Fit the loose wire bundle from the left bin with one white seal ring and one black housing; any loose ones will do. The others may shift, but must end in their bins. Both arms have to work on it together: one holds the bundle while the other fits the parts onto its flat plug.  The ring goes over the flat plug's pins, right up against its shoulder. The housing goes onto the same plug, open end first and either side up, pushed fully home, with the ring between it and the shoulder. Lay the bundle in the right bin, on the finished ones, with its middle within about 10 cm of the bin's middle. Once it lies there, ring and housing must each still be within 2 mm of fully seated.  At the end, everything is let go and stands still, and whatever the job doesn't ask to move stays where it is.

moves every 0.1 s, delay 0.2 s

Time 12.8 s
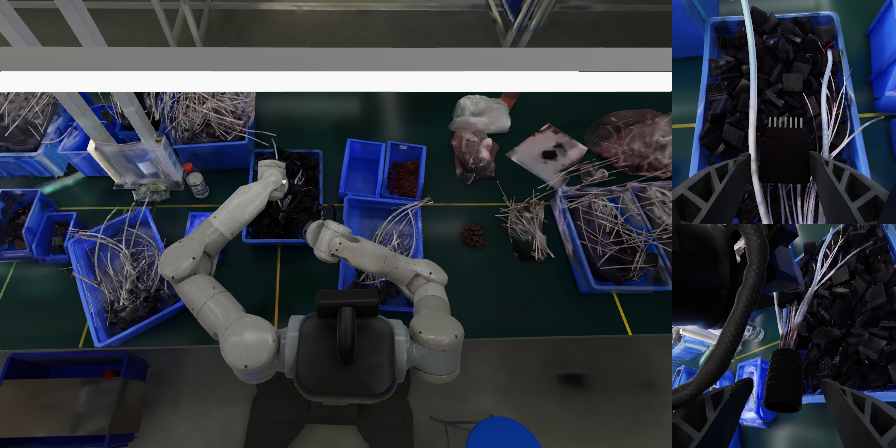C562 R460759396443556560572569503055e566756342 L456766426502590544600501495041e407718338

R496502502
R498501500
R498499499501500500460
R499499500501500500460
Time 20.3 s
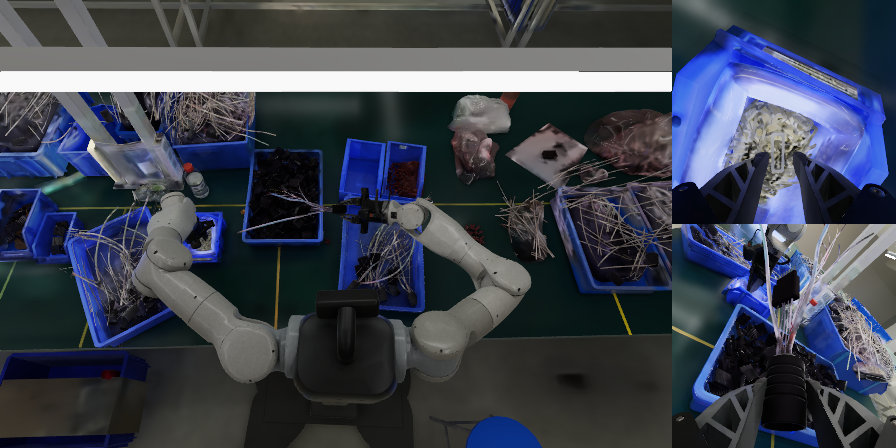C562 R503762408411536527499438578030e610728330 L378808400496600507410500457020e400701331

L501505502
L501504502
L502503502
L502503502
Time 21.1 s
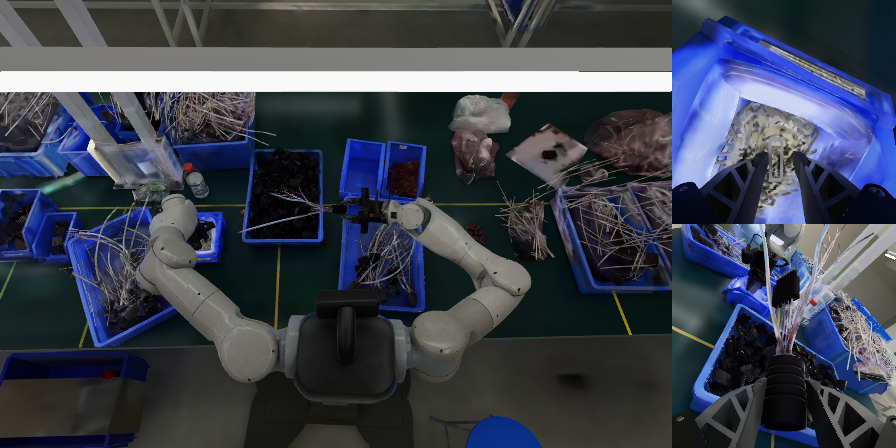C562 R503762408411536527499438578030e610728330 L378811400496600507410499457020e401702333

L502501501
L502500501500500500479
L502499501500500500479
L502499501500500499491
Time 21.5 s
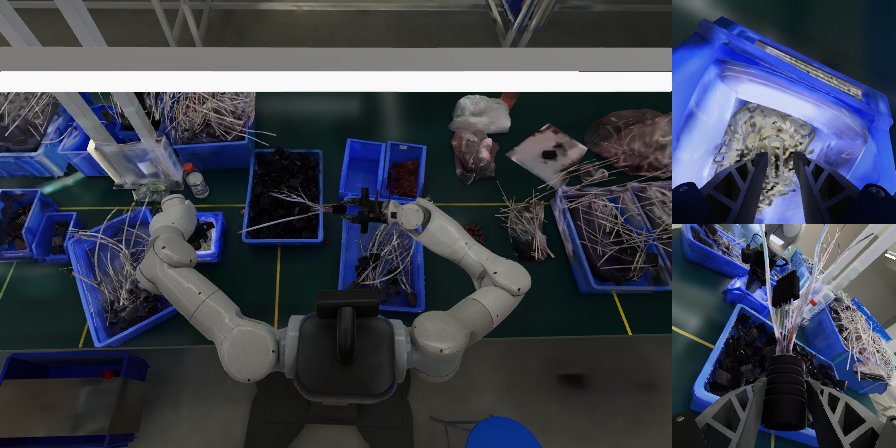C562 R503762408411536527499438578030e610728330 L377811400496600507410499457015e401702333

L502500501500500499491
L501500501500500500491
L502500501
hold
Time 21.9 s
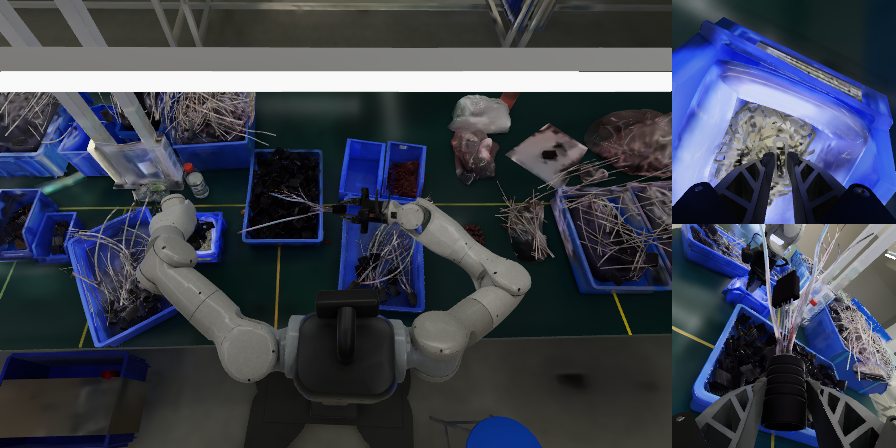C562 R503762408411536527499438578029e610728330 L378811400496600507410500457009e401702333

hold
L501493501500494500491
L502486501500488500491
L502473501500478500491
L501465498500470500491
L512461499500471493491
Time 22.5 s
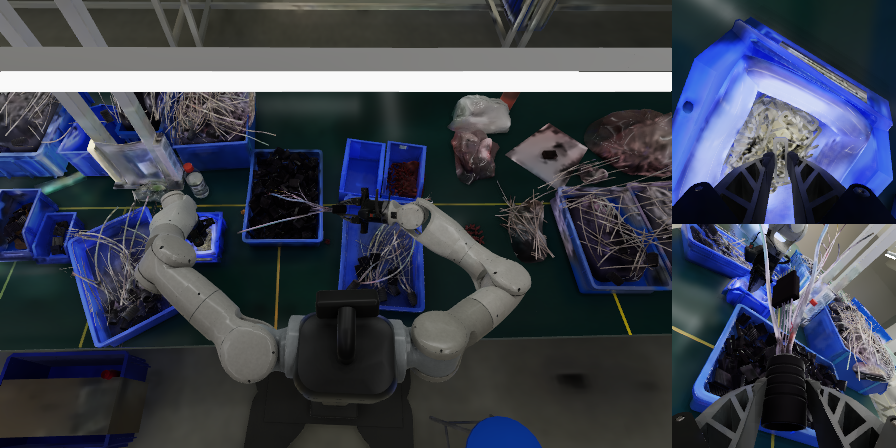C562 R503762408411536527499438578029e610728330 L379806400495600506417500444009e401699332

L522461498501473486491
L529460499502475481491
L537460499503476478491e482496470
L540460500503476477491e480502466
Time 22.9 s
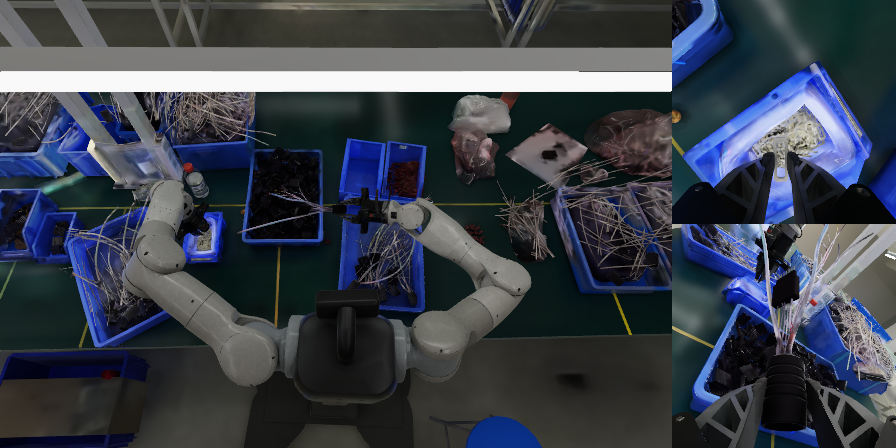C562 R503762408411536527499438578029e610728330 L386790400508599507449510414009e399691326

L544460501504477476491
L543459499504477476491
L544459496503477476491
L545459493498483475491
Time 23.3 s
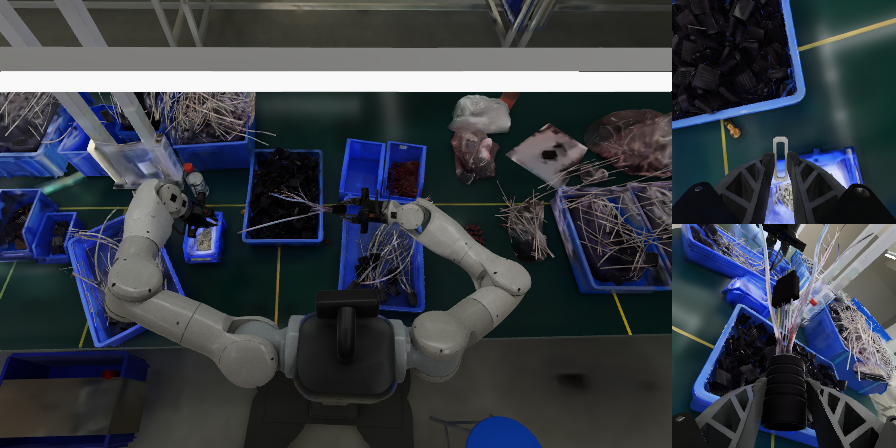C562 R503762408411536527499438578029e610728330 L403773400537591520491525404009e391691312

L547458490493489472491
L545457490491491471491e494516488
L544458487490492471491e494520488
L544465488490493471491
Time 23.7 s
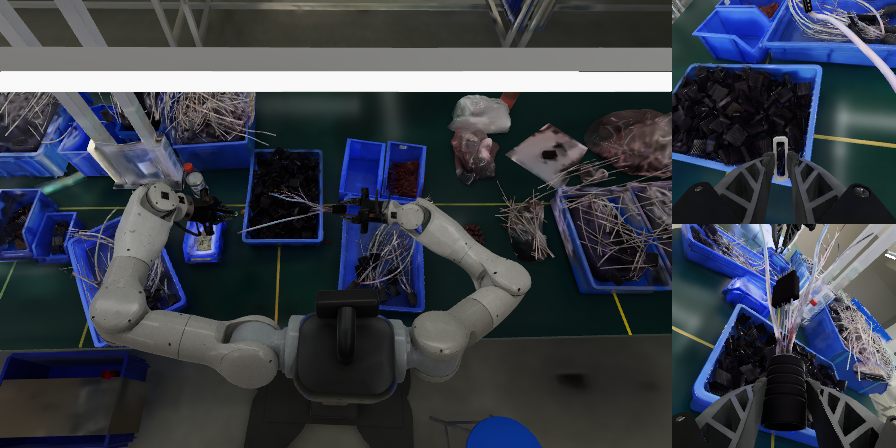C562 R503762408411536527499438578029e610728330 L422754397564572527524515404009e386695301

L545471490490493471491
L544489497493496483491
L544503502498499495491
L545514506
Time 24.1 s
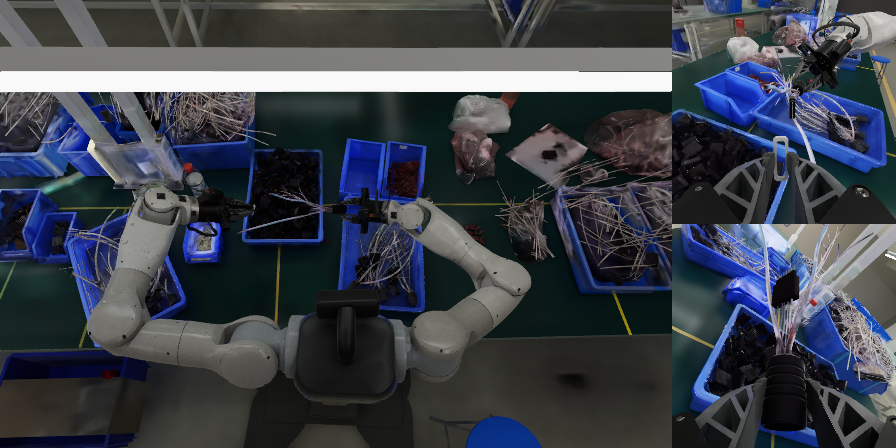C562 R503762408411536527499438578029e610728330 L441740394585545527535489407009e385701298

L545522509
L537522507e506498522
L528517505e504503517
L518512504
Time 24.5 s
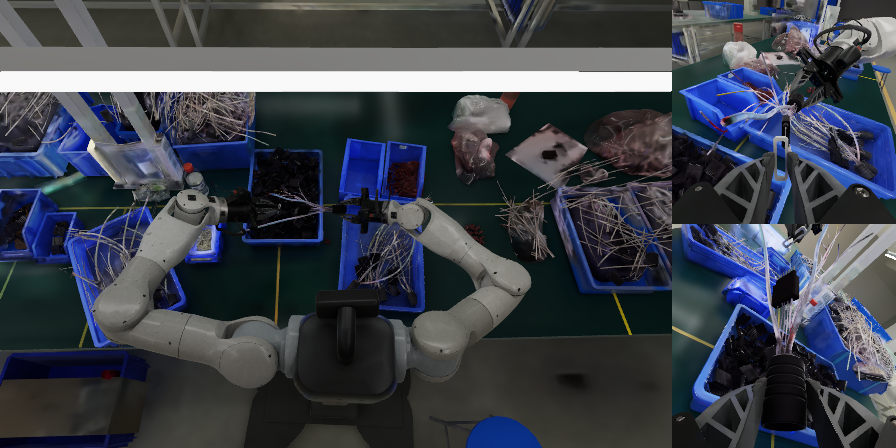C562 R503762408411536527499438578029e610728330 L459746397586543527535487407009e387698304

L512508502
L505504501
L502501500
hold
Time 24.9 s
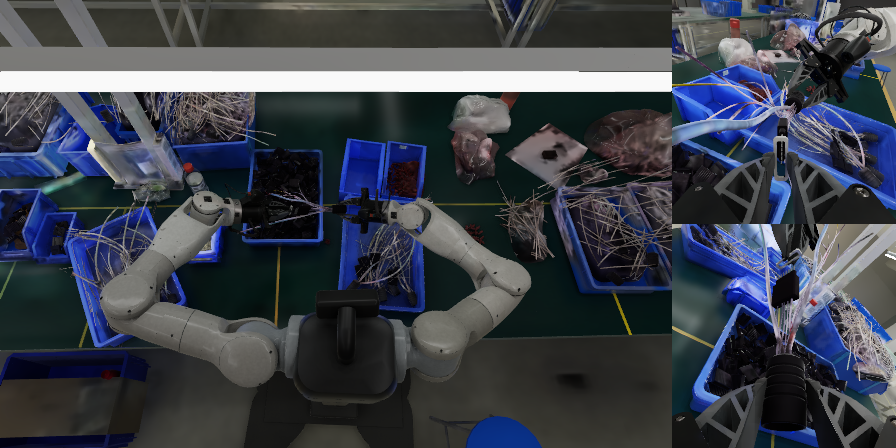C562 R503762408411536527499438578029e610728330 L466750398586543527535487407009e388698308

hold
L502501501
L503502501
L504503501500501500491
L504503501
